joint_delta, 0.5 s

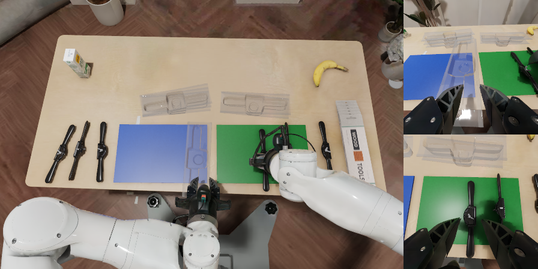R joints 0 -46 -25 -100 139 22 -51, 465 -153 71, 34 3 -94, 7 -100 0, 42. L joints 19 -59 23 -123 -101 -19 87, 381 43 88, 74 2 -67, 1 -100 -1, 31. Camera 293 32 854, 29 3 -96, 7 -100 -1

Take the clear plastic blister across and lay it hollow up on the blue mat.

R500500500500500500500501 L491465524518497448522498
